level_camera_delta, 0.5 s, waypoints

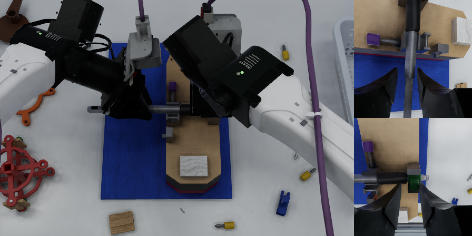R 67 717 314, 0 87 50, 100 -1 1, 28. L -46 750 321, 84 54 -10, 6 -27 -96, 29. Camera 860, 1 93 37, 100 -1 0

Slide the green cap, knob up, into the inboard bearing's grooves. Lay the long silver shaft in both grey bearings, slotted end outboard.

R509475487500501497499 L498465507500502493501
